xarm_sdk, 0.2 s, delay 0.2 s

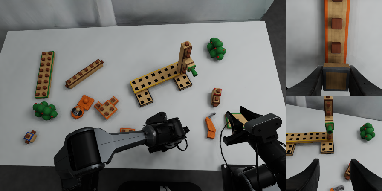R 179 -233 259, 84 34 -43, 35 -93 -4, 39. L 124 -34 52, 1 0 -100, 49 -87 1, 31. Camera -2 -2 869, 37 8 -93, 2 -100 -8
right.set_servo_cartesian([179.4, -232.9, 258.6, -174.5, -64.2, 15.8])
right.set_gripper_position(335)
left.set_servo_cartesian([124.4, -34.4, 51.6, 179.4, -0.5, 29.3])
left.set_gripper_position(261)

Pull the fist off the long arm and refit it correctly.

right.set_servo_cartesian([179.2, -232.9, 258.6, -174.5, -64.2, 15.8])
right.set_gripper_position(333)
left.set_servo_cartesian([123.9, -32.0, 46.7, 179.5, -0.2, 29.6])
left.set_gripper_position(0)
